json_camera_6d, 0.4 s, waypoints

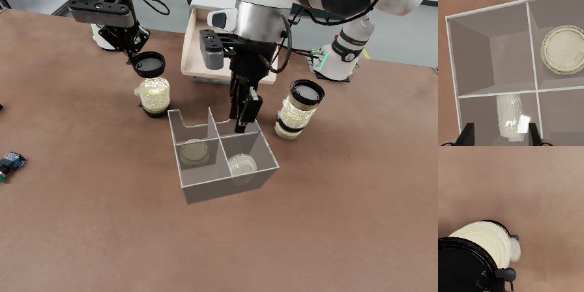R -247 -247 598, -7 57 82, -100 -8 -3, 1. L 40 -54 472, -14 76 63, -17 -65 74, 52. Camera 567, 9 -58 -81
{"right": {"position": [-0.247, -0.247, 0.598], "rotation": [-0.045, 0.816, -0.577, -0.996, -0.079, -0.034], "gripper": 0.001}, "left": {"position": [0.040, -0.054, 0.472], "rotation": [-0.976, 0.005, -0.216, -0.168, -0.648, 0.743], "gripper": 0.052}}

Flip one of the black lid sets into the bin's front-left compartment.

{"right": {"position": [-0.240, -0.215, 0.488], "rotation": [0.216, 0.869, -0.444, -0.896, 0.357, 0.262], "gripper": 0.000}, "left": {"position": [-0.039, -0.172, 0.412], "rotation": [-0.794, -0.604, 0.066, 0.313, -0.315, 0.896], "gripper": 0.067}}
